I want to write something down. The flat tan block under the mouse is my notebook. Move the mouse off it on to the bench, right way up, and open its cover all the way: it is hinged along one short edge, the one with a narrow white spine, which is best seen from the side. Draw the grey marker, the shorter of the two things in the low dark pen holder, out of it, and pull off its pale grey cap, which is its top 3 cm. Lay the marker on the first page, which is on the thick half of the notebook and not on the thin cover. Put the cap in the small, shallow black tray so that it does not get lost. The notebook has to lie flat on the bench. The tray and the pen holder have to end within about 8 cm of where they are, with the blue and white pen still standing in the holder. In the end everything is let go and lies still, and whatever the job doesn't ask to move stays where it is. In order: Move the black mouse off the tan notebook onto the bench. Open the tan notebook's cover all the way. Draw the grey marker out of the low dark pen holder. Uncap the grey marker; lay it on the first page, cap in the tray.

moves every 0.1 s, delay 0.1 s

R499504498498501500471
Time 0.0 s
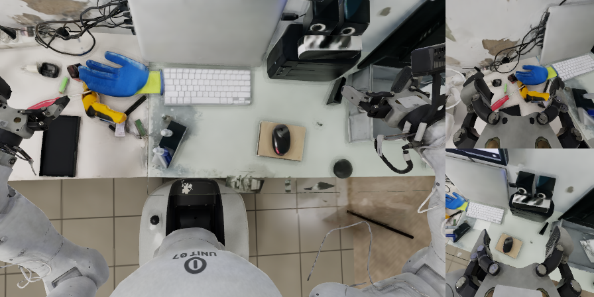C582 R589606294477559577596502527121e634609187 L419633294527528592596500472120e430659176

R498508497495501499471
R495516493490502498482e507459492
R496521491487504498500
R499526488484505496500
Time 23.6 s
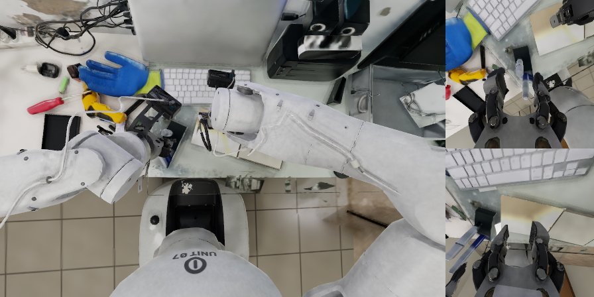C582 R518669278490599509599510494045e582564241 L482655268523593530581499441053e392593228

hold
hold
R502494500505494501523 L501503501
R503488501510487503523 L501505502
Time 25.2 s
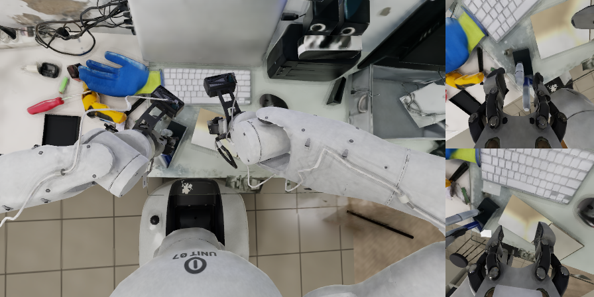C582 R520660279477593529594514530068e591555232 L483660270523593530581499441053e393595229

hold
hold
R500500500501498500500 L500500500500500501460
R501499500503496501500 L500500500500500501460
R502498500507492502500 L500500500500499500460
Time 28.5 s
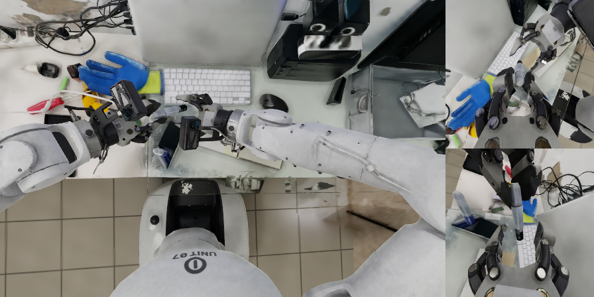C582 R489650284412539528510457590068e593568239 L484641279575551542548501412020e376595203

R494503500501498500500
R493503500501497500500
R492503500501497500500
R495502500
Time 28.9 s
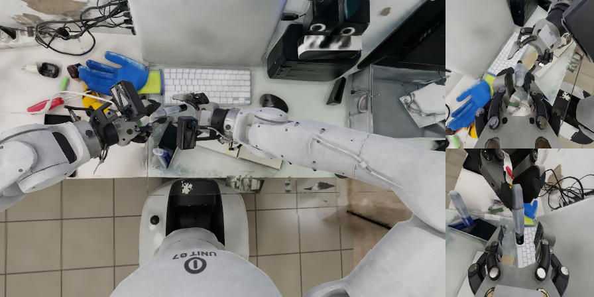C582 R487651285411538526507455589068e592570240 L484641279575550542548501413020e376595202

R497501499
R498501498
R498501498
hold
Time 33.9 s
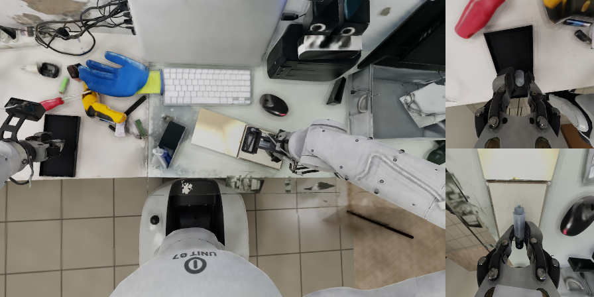C582 R560677262482598506526499597020e606555222 L405679264506596526598499482020e371587181

R504508498499501499490 L496510500499499500490
R503507499 L498507500
R502506499 L498506501
R502504499 L499505501
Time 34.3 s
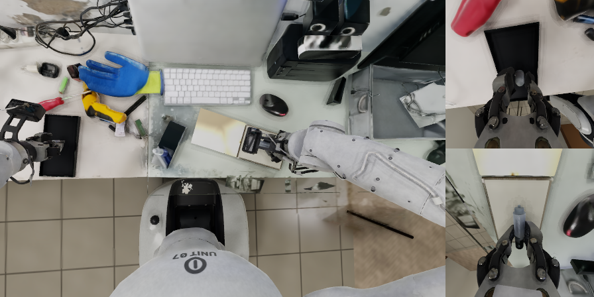C582 R561680262483598505526499596020e606556223 L403682263505597526599499483020e371588181

R501504499 L500505500
R501505499 L501506501
R501505499 L501506501
R501503500 L501503501
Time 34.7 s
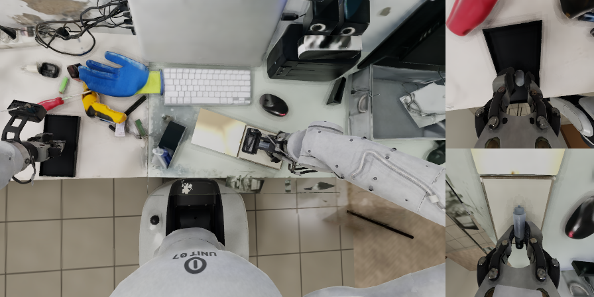C582 R561681262483598505526499596020e606557224 L403685263505597526599499483020e371588182

hold
hold
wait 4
R500501500500500500525 L500500500500500501523
R500500500500500500525 L500500500500500501523
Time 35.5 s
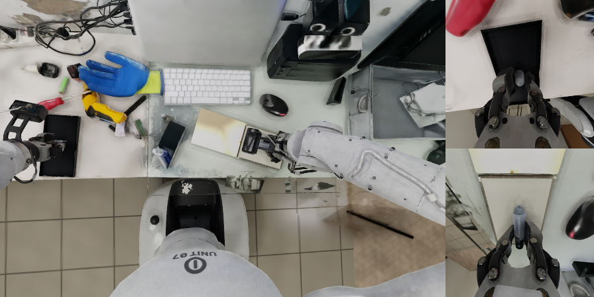C582 R561682262483598505526499596021e606557224 L402685264505596526599499483022e371588182

R500500500500500500520 L501500499500500500518
R500500500500500500505
hold
hold
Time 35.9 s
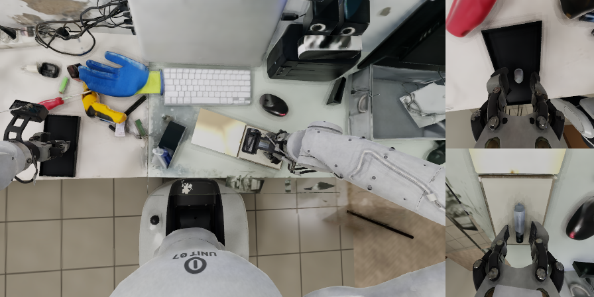C582 R561682262483598505526499596044e606557224 L403685264505596526599500483042e371588182

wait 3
R500492500 L500492500
R500484500 L500484500
R500466500 L500465502
R501452500 L500452501
R501455503e511485470 L500455503
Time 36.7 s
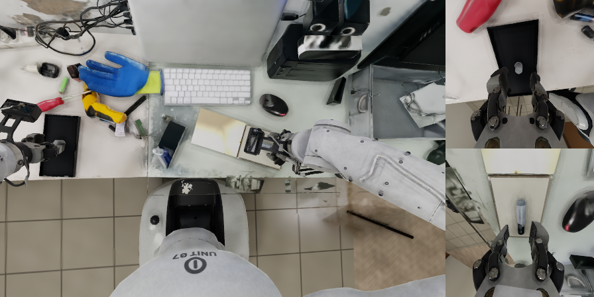C582 R562673261483598504526501596044e607553219 L402676262505597524599499484042e371587179

R501466504e511492477 L500465503
R498482502 L500481502
R498493502 L500493503
R498498499
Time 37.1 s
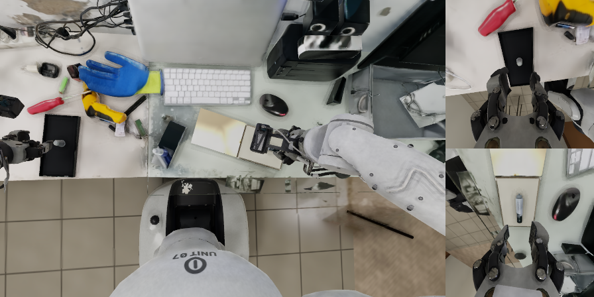C582 R562662262483598505527499596044e610549211 L402665263505597526599500484042e371585175

R498499499
hold
hold
hold
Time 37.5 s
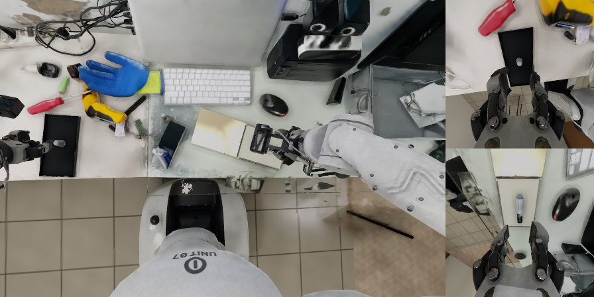C582 R562662262483598505527499596044e610549211 L402665263505597526599500483042e371585175

hold
hold
hold
hold
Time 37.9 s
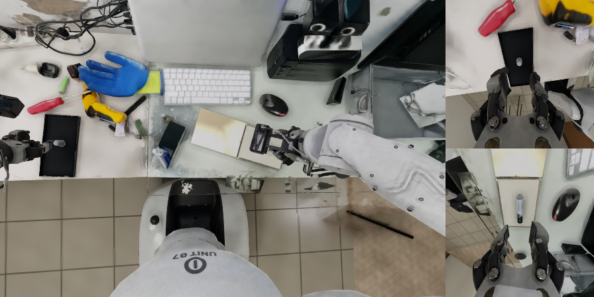C582 R562661262483598505526499596044e610549211 L402665263505596526599500483042e371585175

hold
hold
hold
hold
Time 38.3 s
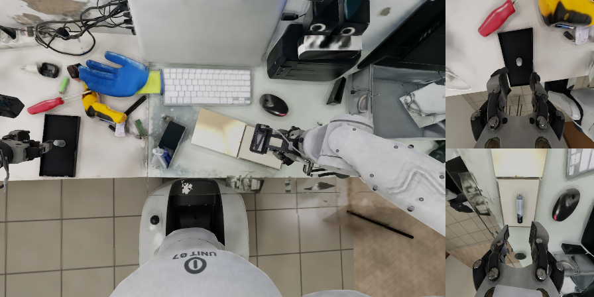C582 R562661262483598505526499596044e610549211 L402665263505596526599500483042e371585175

done
